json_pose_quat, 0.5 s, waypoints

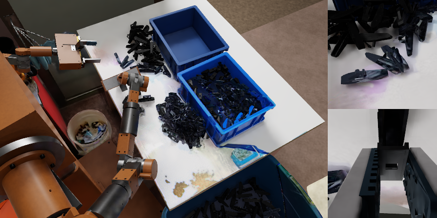R 411 237 38, 18 61 -77, -97 22 -5, 13. L 387 364 131, 89 -32 -33, -38 -92 -12, 88. Camera 113 -465 988, 32 40 -86, 78 -63 0
{"right": {"position": [0.411, 0.237, 0.038], "rotation": [0.277, -0.596, 0.729, 0.191], "gripper": 0.013}, "left": {"position": [0.387, 0.364, 0.131], "rotation": [0.062, 0.792, -0.193, 0.576], "gripper": 0.088}}

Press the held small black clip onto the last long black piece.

{"right": {"position": [0.410, 0.240, 0.036], "rotation": [0.279, -0.595, 0.729, 0.192], "gripper": 0.027}, "left": {"rotation": [0.062, 0.791, -0.194, 0.576]}}
